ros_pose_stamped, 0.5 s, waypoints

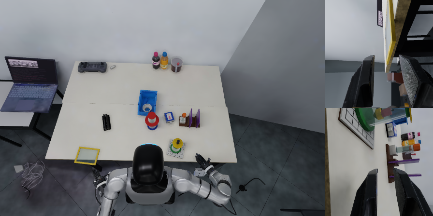R 152 -269 61, 80 52 -28, 37 -7 93, 19. L 79 343 12, 84 55 1, 0 2 -100, 29. Camera -102 -35 1129, 48 -2 -88, 0 -100 2
right_pose: {position: {x: 0.1522, y: -0.2689, z: 0.0607}, orientation: {x: 0.471, y: 0.646, z: 0.561, w: 0.213}}
right_gripper: {position: 0.0188}
left_pose: {position: {x: 0.0789, y: 0.3434, z: 0.0120}, orientation: {x: -0.616, y: 0.340, z: -0.332, w: 0.628}}
left_gripper: {position: 0.0289}

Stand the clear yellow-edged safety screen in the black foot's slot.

right_pose: {position: {x: 0.1521, y: -0.2691, z: 0.0606}, orientation: {x: 0.471, y: 0.646, z: 0.561, w: 0.213}}
right_gripper: {position: 0.0201}
left_pose: {position: {x: 0.1172, y: 0.3685, z: 0.0021}, orientation: {x: -0.623, y: 0.335, z: -0.337, w: 0.621}}
left_gripper: {position: 0.0285}
